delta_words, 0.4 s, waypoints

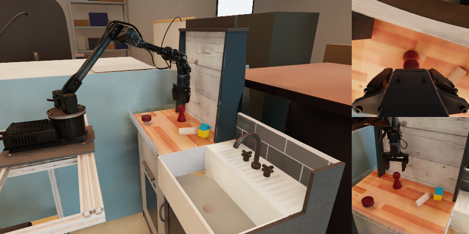R 20 267 921, 0 100 -1, 64 -1 -77, 56. Camera 362, 0 35 94, 100 0 0

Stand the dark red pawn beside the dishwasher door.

R right 2 down 6 near 1 tipaway 1 cw 1
